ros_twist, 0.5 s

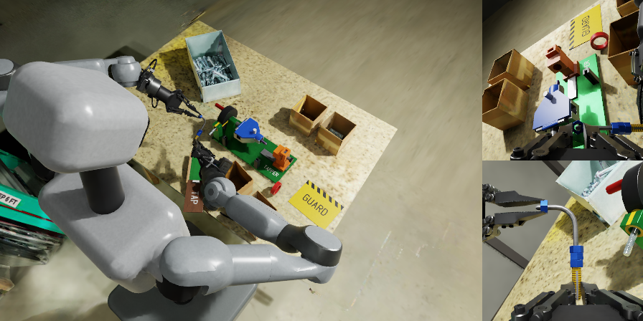R 393 172 131, 45 84 -31, 49 -52 -70, 10. L 447 196 212, 37 -72 -58, -82 3 -57, 14. Camera -47 -406 1143, 41 33 -85, 63 -77 0

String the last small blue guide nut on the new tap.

right_twist: {linear: {x: 0.000, y: 0.000, z: 0.000}, angular: {x: 0.00, y: 0.00, z: 0.00}}
right_gripper: {position: 0.000}
left_twist: {linear: {x: 0.000, y: 0.000, z: 0.000}, angular: {x: 0.00, y: -0.01, z: 0.00}}
left_gripper: {position: 0.034}
